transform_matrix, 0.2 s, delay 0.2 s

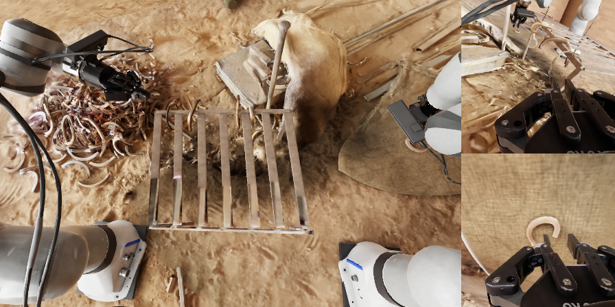R 416 -549 63, -1 -37 -93, 95 30 -13, 32. L 425 310 188, -29 -93 -21, -91 20 36, 15. Camera 89 5 702, 32 7 -95, 8 -100 -4
right matrix: -0.323 0.946 -0.010 0.416 0.882 0.297 -0.365 -0.549 -0.343 -0.127 -0.931 0.063; gripper: 0.032
left matrix: 0.299 -0.909 -0.292 0.425 -0.293 0.204 -0.934 0.310 0.908 0.364 -0.205 0.188; gripper: 0.015

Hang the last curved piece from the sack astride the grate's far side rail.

right matrix: -0.267 0.962 -0.050 0.419 0.931 0.244 -0.271 -0.554 -0.248 -0.119 -0.961 0.047; gripper: 0.031
left matrix: 0.298 -0.909 -0.292 0.425 -0.293 0.204 -0.934 0.310 0.908 0.364 -0.206 0.188
